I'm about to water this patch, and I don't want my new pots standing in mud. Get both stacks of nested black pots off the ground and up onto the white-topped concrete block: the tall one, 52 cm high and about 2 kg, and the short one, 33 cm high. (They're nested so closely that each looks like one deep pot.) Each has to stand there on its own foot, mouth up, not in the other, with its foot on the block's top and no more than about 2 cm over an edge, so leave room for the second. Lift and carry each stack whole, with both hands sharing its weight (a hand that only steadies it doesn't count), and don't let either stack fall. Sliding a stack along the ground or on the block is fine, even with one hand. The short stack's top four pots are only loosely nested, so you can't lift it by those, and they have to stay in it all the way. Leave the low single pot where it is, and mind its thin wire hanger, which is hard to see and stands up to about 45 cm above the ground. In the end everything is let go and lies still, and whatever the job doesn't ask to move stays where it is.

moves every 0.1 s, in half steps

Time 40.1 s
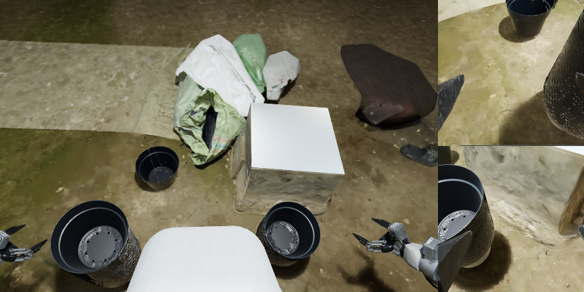C555 R641739332457557570583497555101e623685205 L356738320536557573589503454102e388690196

R486498507498502504500 L502508496
R475496514497504508500 L505516492
R442490528493508519500 L512536479
R421486538492512527500 L516552471502500498500e514498479
R393482550488514533500 L521566460e518498477
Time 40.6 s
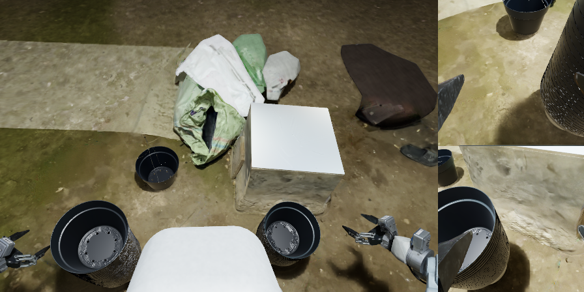C555 R632737337454555570587510549101e622687205 L358743318537556574588504453102e390691194

R382480557487514537500 L521578452500502496500
R374478558485512539500 L523580452
R376480557485514539500e508512523 L523578454
R376478557483514537500e516500527 L523574458502500498500
R375486551481510536500 L523576458
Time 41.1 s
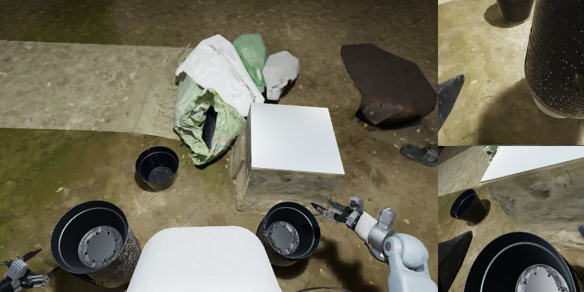C555 R600732353447547570582550528101e623692212 L364763305539555574588503452102e397695190

R373484552481508538500 L521578456502500496500e516510493
R373488548479508538500e538476555 L523576454e514510495
R373496542476506534500e535484562 L521580452500500496500
R370500536474504532500 L523580452
R368502530474502532500 L523580456502500496500
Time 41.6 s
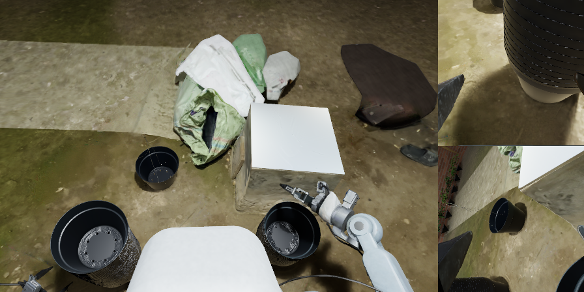C555 R569731364438542566561579508101e630690226 L370782294541552575587502451102e401700189

R366504526474500530500e533476590 L525578458
R367510518472498526500e535466598 L528580468500500496500
R370520510470496522500 L530576476
R366522506468494522500 L533576486502500496500
R366514510470496524500e466568581 L535576491504500496500
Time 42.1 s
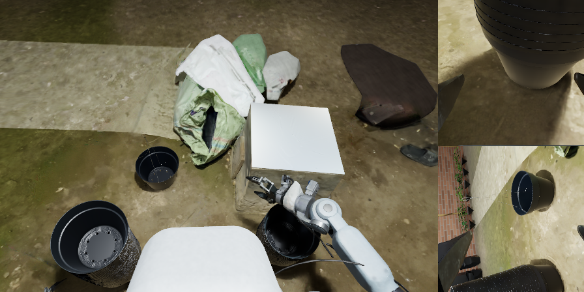C555 R535734368427543553541590484101e630695247 L377800288542550576587502450102e406708194

R371514514470498522500e458566581 L540576501
R373520512467496518500 L543576507502502496500
R371516512467496518500 L545574515
R375516515467498516500 L545574517502500496500
R395516512471498512500 L541564515
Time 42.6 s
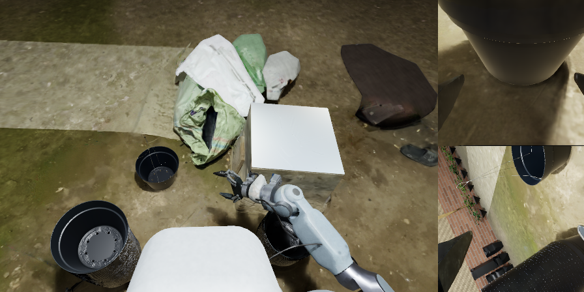C555 R506739370419543540528588461101e617711265 L387817290545547576586501449102e409718203

R413512511475500510500 L533556514502500496500
R443510510482500507500e440542527 L521536510
R460506505490500505500e447538512 L514526505
R486504507 L508514499
R498502504 L504506502
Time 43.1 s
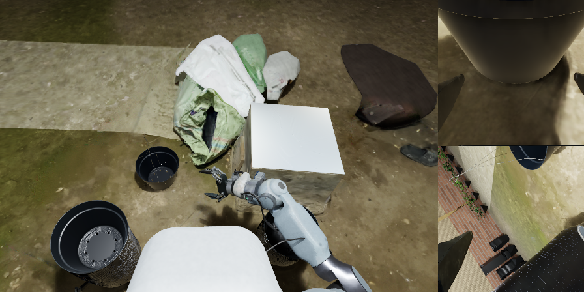C555 R491740371416544534523583449101e604720272 L392825292545546577586500449102e411722210

R502502504
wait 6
R494508498 L502500504
R488514499 L505502510
R471532494 L510500521
R461544493e457532489 L512500529
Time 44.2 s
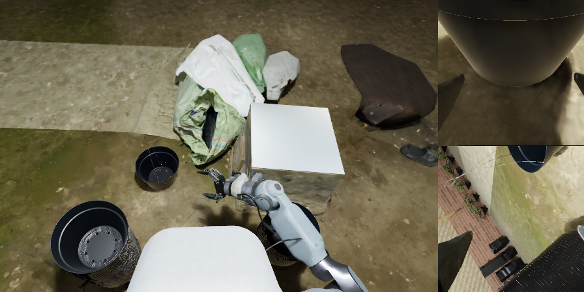C555 R488745371417544534523583450101e601722272 L393826295545546576586500449102e411723211

R451558488496500498500e447536486 L512498529
R447562488 L512498527
R447564490 L510498521
R445568488498502498500 L509498517
R445568488 L511496513e515510507
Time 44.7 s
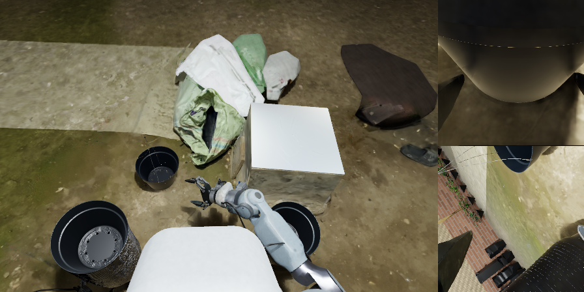C555 R477758370418545535524582449101e590729270 L395826299545546576586500449102e412724212

R443566484 L515496511502502498500e515510507
R447568488 L513492515504502498500
R447568488498502498500 L517492519504504500500
R451572488 L526492526504506500500
R453574485 L537492533504508500500
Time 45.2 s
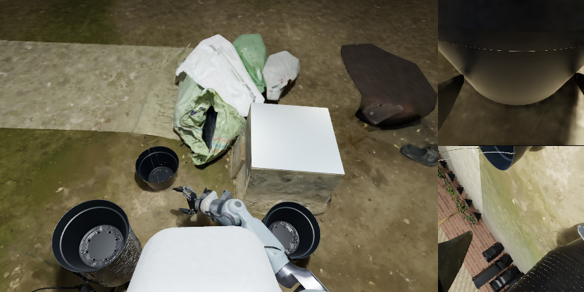C555 R462776368419546536523582448101e579733270 L397826301546546576586499449102e414725212

R465582489 L543492537504508498500
R471584488 L545492537504508498500
R500500500500500500500 L500500500500500500500
R500500500 L500500500
R495494508 L498502496
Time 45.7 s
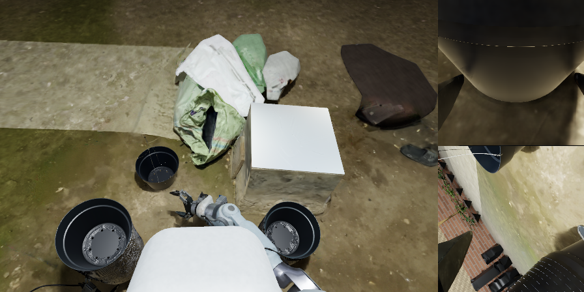C555 R458784367419546537523582448101e575734270 L399827302546546576585499448102e415726212

R493518492
R500504496
hold
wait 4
R498508498 L498500502
R498518498 L498498506502502500500
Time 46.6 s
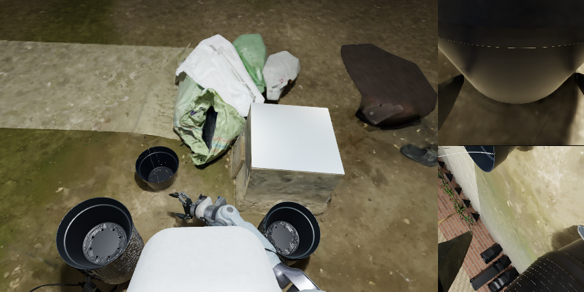C555 R458786367419546536523582448101e574734270 L399826303547546576585499448102e415726212

R496542494 L503496510
R493556492498500498500e497496518 L507494512
R493566490e496494522 L511492511502502500500
R498568494496500496500 L515490515
R500572494 L519490519506504498500
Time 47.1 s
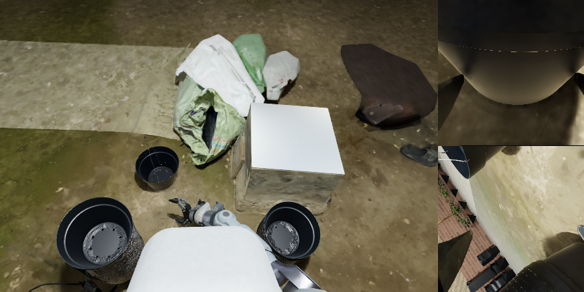C555 R456799365419546536523582447101e572734274 L399826303547546575585499448102e415726212

R496570494 L524490520506506498500e513510511
R500572494 L526490526504506500500e515512511
R502572494e482494529 L528490528504506500500
R502564494e484492531 L532490530504506498500
R502560496 L532492530504506498500
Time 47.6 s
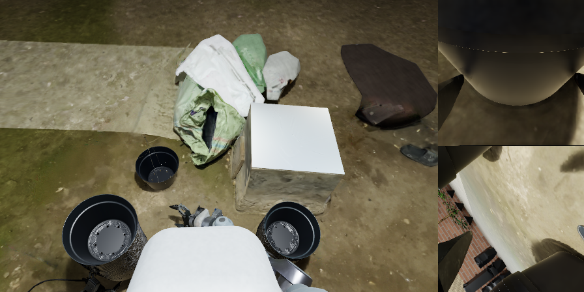C555 R455815364419547536523581447101e567733278 L402826307548546575584499446102e417727214

R500544496 L534492530504508500500
R502532498 L536492531504508500500
R504516500 L538492531504508498500
R500500500 L500500500500500500500
R500500500 L500500500
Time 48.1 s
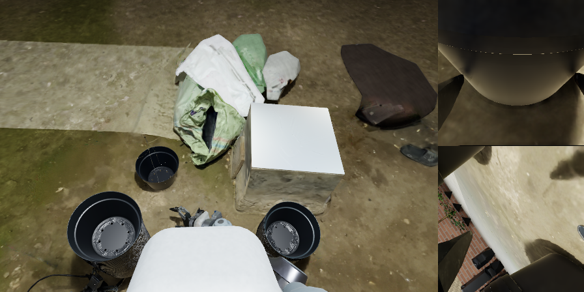C555 R455819364419547535524581446101e564733280 L404825309550546574583500444102e418728214

hold
R502504500 L504498502
hold
hold
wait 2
L502500500502502500500
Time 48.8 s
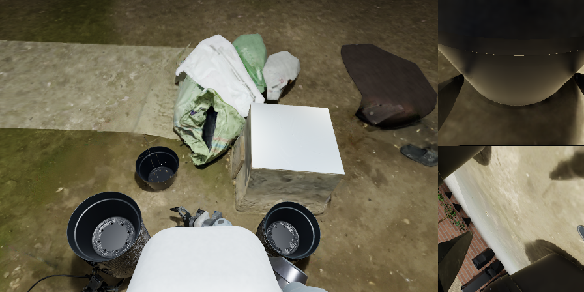C555 R455820364419547536524581446101e564733280 L405825309549546574583500445102e418728214

L504498502
L508498505502504498500
L513496507
L519496511
L523496514502504498500
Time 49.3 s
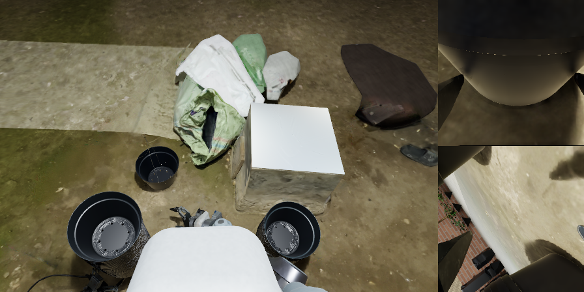C555 R455820364419547536524581446101e564733280 L405825309550546574583500444102e418728214

L529496518504506498500
L534496520504508498500
L536496523502508498500
L534496522502508498500
L536496521502508498500
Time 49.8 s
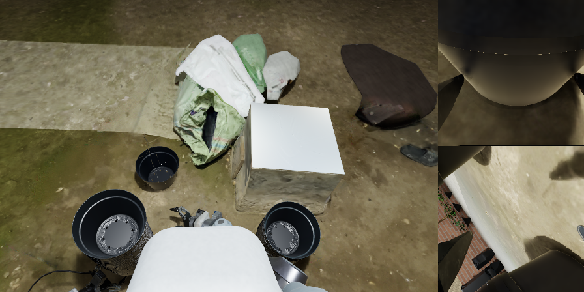C555 R455820364419547535524581446101e564733280 L408825312552545572581499442102e418728216

L538496521504508498500
L538494521504508498500
L538494521504508500500
L536496521502508500500
L536494521502508498500
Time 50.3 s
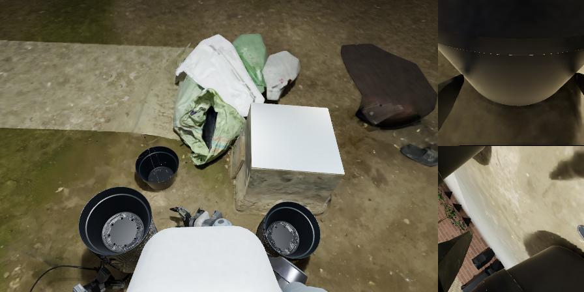C555 R455820364419547535524581446101e564733280 L411825315554545571580500439102e419729217

L534494522502506498500e513510513
L532494520504506498500e513510513
L534494520504506498500
L530494520504508498500
L532494520502508498500
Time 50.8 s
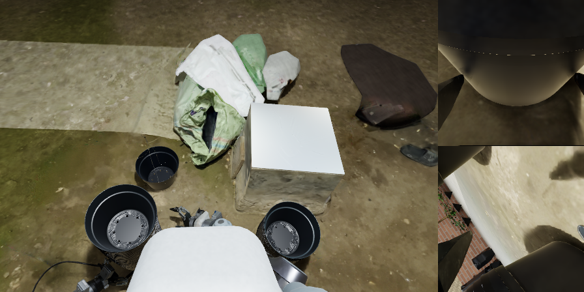C555 R455820364419547535524581446101e564733280 L416825318556545569578500437102e420730219

L536496521502508498500
L534496522502508500500
L536494521504508498500
L536494521504506498500
L536494521502506498500
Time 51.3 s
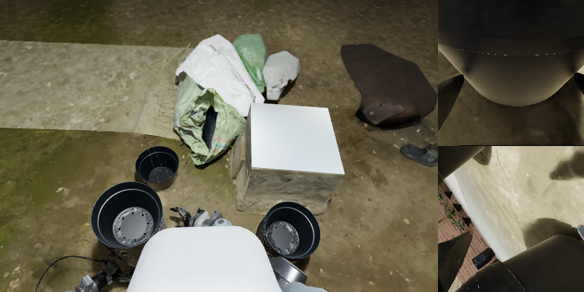C555 R455820364419547535524581446101e564733280 L419825321559545567576500434102e420731221

L534494520502506498500
L531494518504506498500
L519496511
L506500502500502500500
L491498487
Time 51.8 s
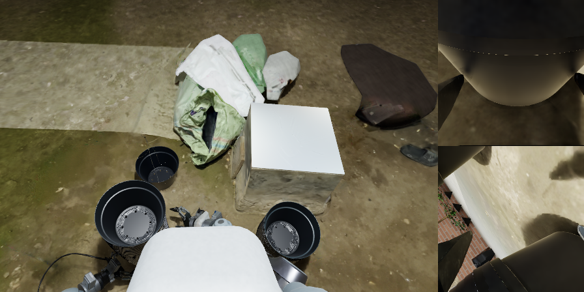C555 R455820364419547535524581446101e564733280 L421825322560545566574500433102e421731221

L482496479
L487498483
L485486487498500502500
L485470485
L485466489498500502500
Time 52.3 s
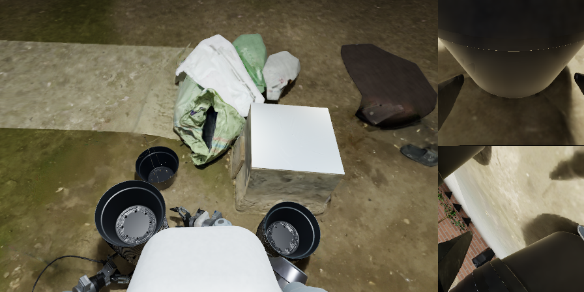C555 R455820364419547535524581446101e564733280 L419821318560546565574499433102e420730217

L489472493
L496482498
L498494500
L502498504
L504500504
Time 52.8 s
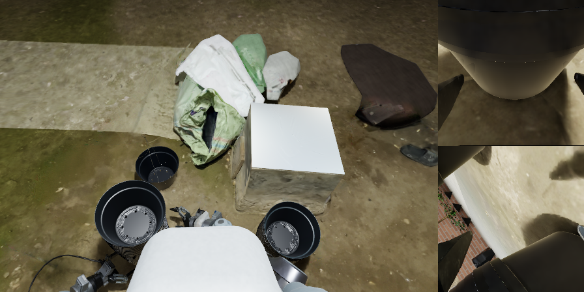C555 R455820364419547535524581446101e564733279 L418818318560547565574499433102e419728214

L500500500
L500500500
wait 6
R496500496 L498500498
R489500487
R478500474500504500500 L496502500
R467498460 L496502502
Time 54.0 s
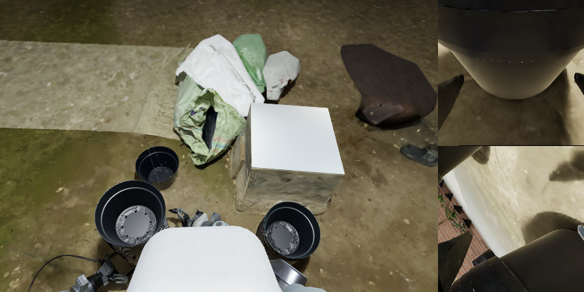C555 R453820361420548537523581446101e563734278 L418818318560547565574499433102e420728214

R461496455500502502500e503506484 L498500504
R465496460502504502500e503504488 L498498506500498502500
R474498468 L503500508
R482500475 L509498511
R485498483 L511498511
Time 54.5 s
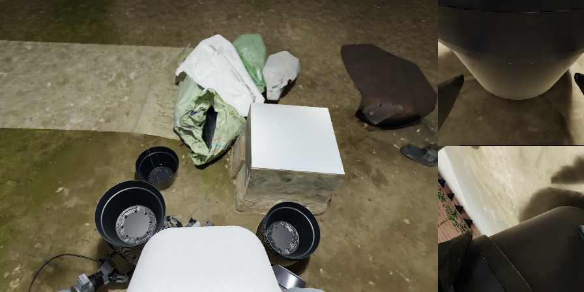C555 R446820353421547539522581446101e563735274 L418819319558548566575500434102e420729214

R485496485 L511498513
R487498483e505498508 L509496513
R482496479498498500500e507496512 L509496511
R480496475498494500500 L507496510502502500500
R478494472498494502500 L507496510
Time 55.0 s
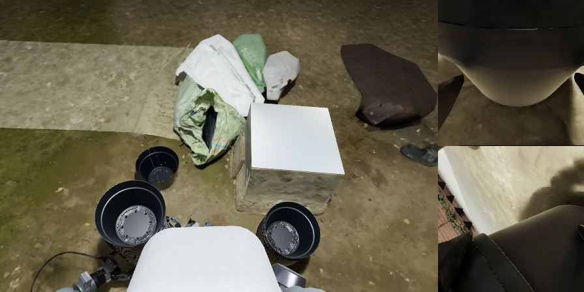C555 R446820353422548540522581446101e564735275 L420818321559547566575500433102e420729215

R476494468498494504500 L507496510
R473494464496492504500 L509496511502500498500
R467494458496492506500 L511494515
R464492453496490506500 L513492519504500498500
R460492449494488506500e501496510 L516490523
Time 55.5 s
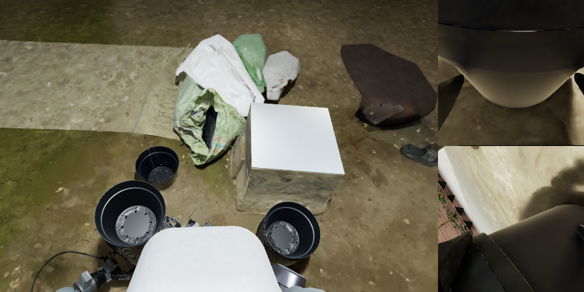C555 R446820353422547540522582446101e564734276 L420818321559547565574499433102e421729215

R456490443494486506500e499496512 L518488525506500498500
R449486440494486506500 L518484527508500497500
R447482438495486508500 L518482529508502497500
R443474440495486510500 L516476531510502497500
R440464444497486512500 L516470533510500497500
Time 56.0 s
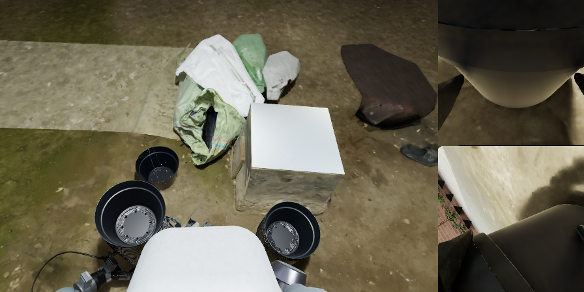C555 R446820353421548539523581446101e565734278 L420818321559547565574499433102e421729215

R438452446497486514500 L515460535510500499500
R436442449497486514500e505496508 L515452537512500499500
R436436453499486514500e507496510 L513448539514502499500
R434432455501486514500 L513446539512500497500
R434440453499488514500 L513454537510500497500
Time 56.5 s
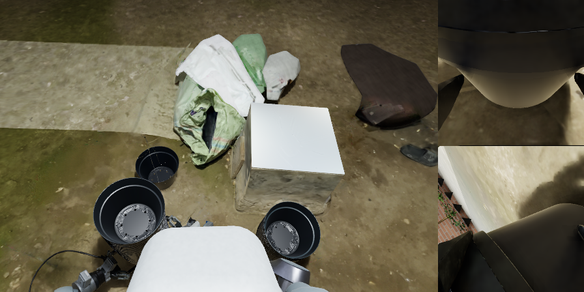C555 R446817352421548538523581446101e568733279 L420815321559548565574500433102e421728213

R436450453499488514500 L513462535512500497500
R438456454499488514500 L515466535512500497500
R438456454497488514500 L514468533512500497500
R438456452497488514500 L514468533512500497500
R438456454499488514500 L515468535512500497500e496502506
R438456454499488514500 L515468535510500497500e496502506
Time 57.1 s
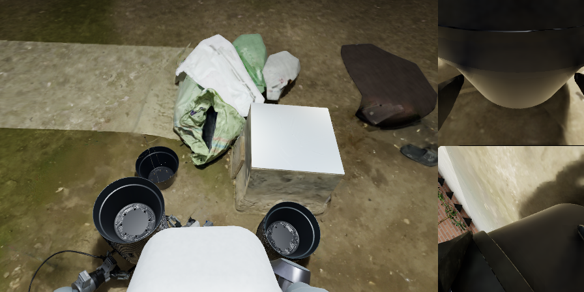C555 R446816352420547538523581446101e568733279 L420814321559547566574500433102e421728212

R440458454499488512500 L515470535510502497500
R440458452497488512500 L515470535510502497500
R440458452497488512500 L515470535512502497500
R441458456499488514500 L517470535512500497500
R441456456499490514500 L517470535510500497500
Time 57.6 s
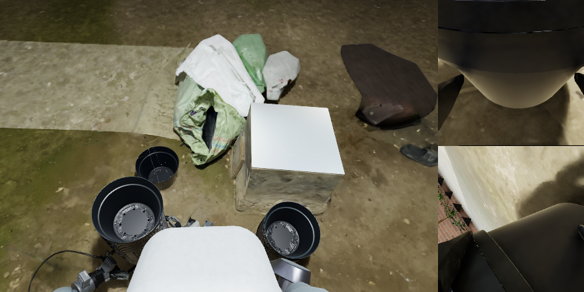C555 R446816352420548538523581446101e569733279 L420814321559547566574500433102e420728212

R441458456499490514500 L517470535510500497500
R441458456499488514500 L517470535510502497500
R441458456499488512500 L517470535512502497500
R440458454499488512500 L517470535512502497500
R441452456499490512500 L517462535510502497500
R441444456499490514500 L517454535510502497500
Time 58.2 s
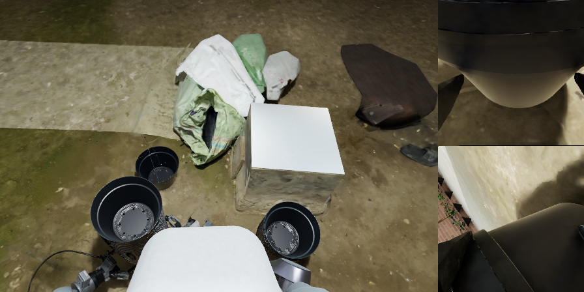C555 R446816352421548538523581446102e569732279 L420814321559547565574500433102e420728212

R441428458499490514500 L517438535512502497500
R443418458499490512500 L517426535512502497500
R443400462499490514500 L519410537512504497500
R447390464499490514500 L519398537512504497500
R451376468499492514500 L521384539512506497500
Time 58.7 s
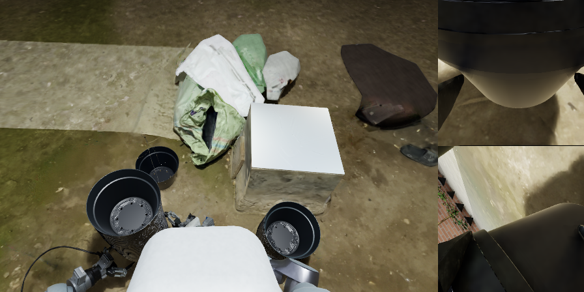C555 R446804353421548538523581446102e575731279 L420802322560548565574499433102e419724206

R455368467501494514500 L523376538512508497500
R462362471501496514500 L527370540514508497500
R468364470501496512500 L531372538514510497500
R476366472501494512500 L539374537512510497500e471478486
R482368473501494512500 L545376537512510497500e467476488
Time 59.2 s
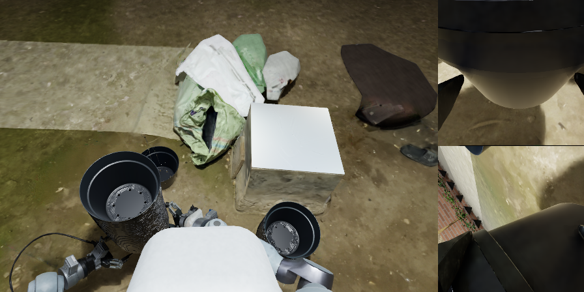C555 R450781355422547542520581445102e585728278 L422779325563547562571499429102e415720201

R494374478503496512500 L557382540512510495500
R502380480503496510500 L565388539512512495500
R511386481501496510500 L571390539512512495500
R515390483501496512500e533490482 L577394538512512495500
R523398486501498512500e534490475 L585402540512512495500e483500515
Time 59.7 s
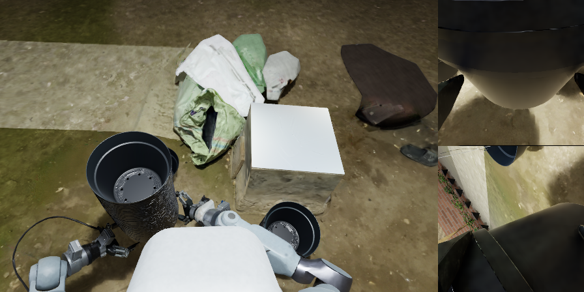C555 R463763359425548546517581444102e596724276 L434761331567546559567499426102e411717201

R529404488503498510500 L593408541512512495500e484502521
R527414486503496510500 L593418537510512495500
R523422484503496510500 L589426533510512495500
R508436479501494510500e518496479 L574438527510510495500
R508440479501494510500e514498475 L576440526510510495500
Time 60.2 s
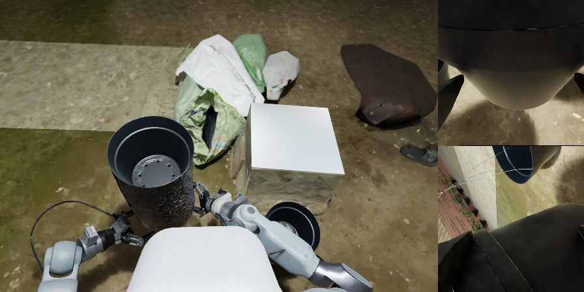C555 R479753364428548551514581443102e605719272 L448752338570545556563499422102e408719206

R517438483503494512500 L582438528510512495500
R509440481503494512500 L576440524512510495500
R507438481503494510500 L576440524512510495500
R515438481501492508500e514496475 L584440524510510495500
R509440481503492510500e506502471 L578440522510510495500
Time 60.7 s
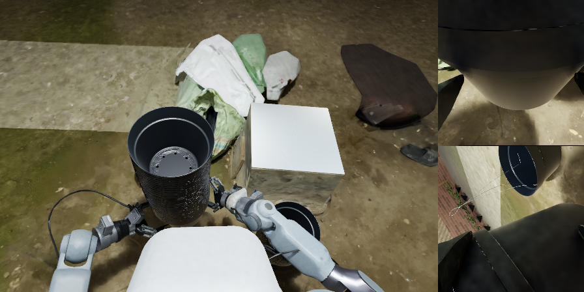C555 R493747368430548553512581443102e612716267 L461745343572544554560500420102e408722213

R507438483503494512500 L578438522510510493500
R515438483503494510500 L584438524508510493500
R507440483503492510500 L578440520510510493500
R505438484505492510500e500506474 L578440518510510493500
R513440483503492510500e495512466 L584440520508512493500
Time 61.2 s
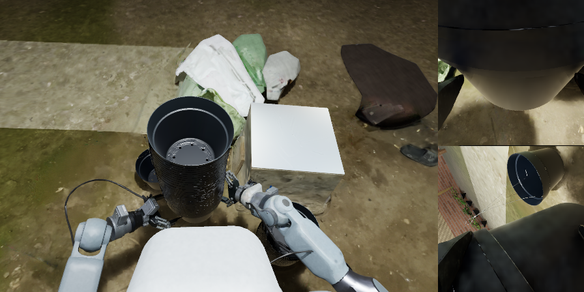C555 R507742372432548556510581442102e616713261 L474740348575544550556499417102e409726222

R507442485503494510500 L578440518510510493500
R507440487505494510500 L576438518510510493500
R513440485505492508500 L581440516508510495500e504514556
R507442485505492508500e488516477 L575440514510510493500e502510550
R507442487505494510500e476528474 L573440515510510493500
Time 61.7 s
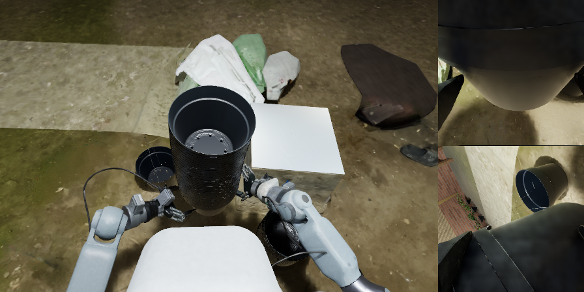C555 R521735376435548559507581442102e618712256 L487733353577543548553500415102e410729233

R513444491503494510500 L580440518508512493500
R510446493505494508500 L575442516510510493500
R510450497505494508500e481518491 L571446517510510493500
R516454499503494508500e471530490 L578448518506512494500
R512454503505496508500 L572446519508512493500
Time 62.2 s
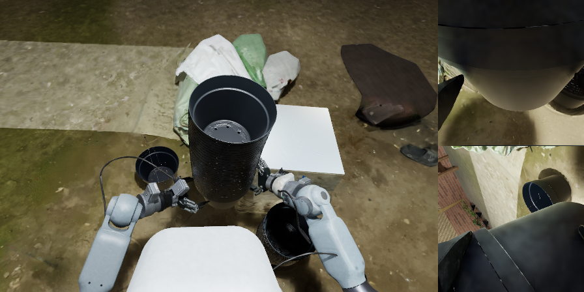C555 R534729380437547562505582442102e615715253 L500727359579542545550500413102e413731246

R513454507505496508500 L570446521508512493500
R519456511504496506500e476522506 L576448524506512494500
R515458511504496506500e463534509 L572448523506510494500
R513456515505498508500 L570448525508512493500e515494569
R520458521506498506500 L574448531508512493500e518490579
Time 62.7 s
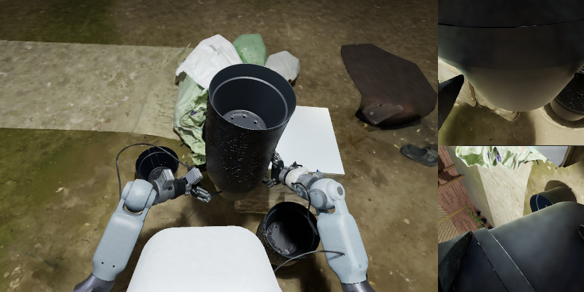C555 R547724386440547565502582442102e612718255 L511722367581541542545501411102e417731261

R513460517506498506500e469522520 L568450525506512494500
R514462521504498506500e458530527 L568452527506512494500
R518460529504500506500 L573450537506514494500
R514460527506498506500 L570450531508512493500
R514462527506498506500e468516534 L568454529506512494500
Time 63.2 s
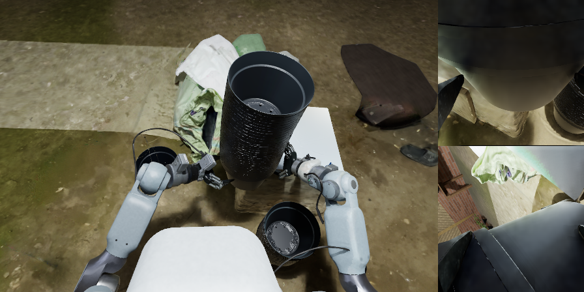C555 R558720394443547568499582443102e608720260 L522719376583541538541501409102e422729276

R518464531506498506500e459520541 L575454535506514494500e522470577
R512462531506500506500 L570450531508512493500e513468573
R512464531506500506500 L570452531508512495500
R517470535506498504500e477504542 L577458534506512496500
R514470531506498504500e471508542 L574458529506512494500
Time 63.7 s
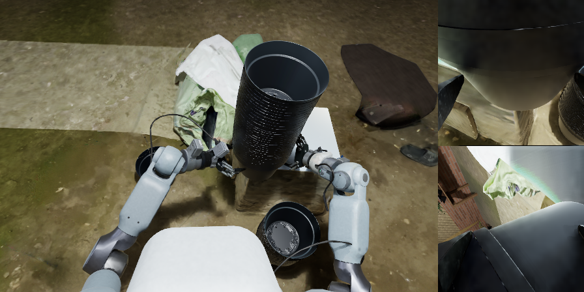C555 R571718403447547571496582443102e603722269 L534717388585542533536501407102e427722292

R511472533506498506500 L572458529507512491500
R517474539506498506500 L579458534508512493500e527458564
R513476535506496506500 L574460529508510493500e517454561
R511476537506496506500e489492539 L574460527508512493500
R515482541506496504500e489490543 L581464532506512494500
